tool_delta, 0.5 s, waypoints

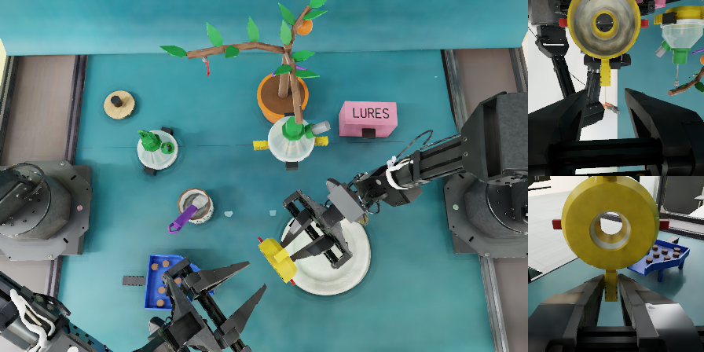R 34 687 37, -79 -1 -62, -62 0 79, 12. L -19 567 -3, 75 35 57, -61 2 79, 34. Camera 796, 0 97 26, 100 0 0

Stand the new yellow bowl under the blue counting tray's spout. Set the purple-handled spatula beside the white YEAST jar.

R500500500500500500488 L496500537499502502501
